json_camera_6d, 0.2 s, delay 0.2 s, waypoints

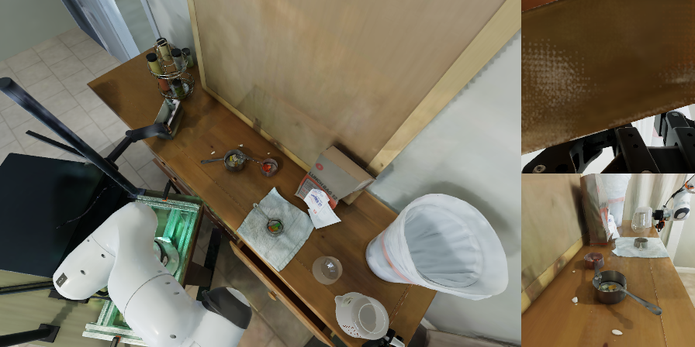R 397 485 715, 63 -69 35, -74 -67 2, 28. Camera 909, 1 -45 -89
{"arm": {"position": [0.397, 0.485, 0.715], "rotation": [-0.224, 0.273, 0.935, -0.742, -0.670, 0.018], "gripper": 0.028}}

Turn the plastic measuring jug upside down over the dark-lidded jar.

{"arm": {"position": [0.400, 0.481, 0.709], "rotation": [-0.220, 0.279, 0.935, -0.739, -0.673, 0.027], "gripper": 0.028}}
